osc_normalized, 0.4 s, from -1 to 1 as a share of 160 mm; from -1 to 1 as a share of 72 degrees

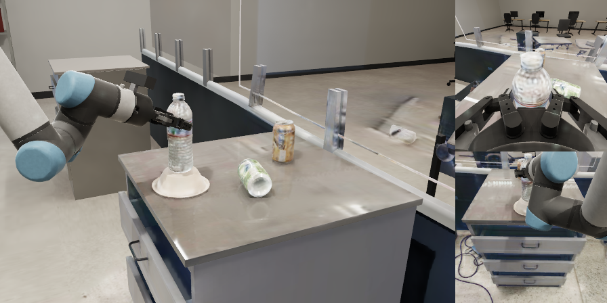R 662 -12 174, 88 22 -43, 24 -97 0, 60. Camera 296 -971 476, 44 83 -35, 89 -46 0

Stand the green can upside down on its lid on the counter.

[-0.336, -0.156, 0.101, -0.052, 0.052, 0.097, -0.99]
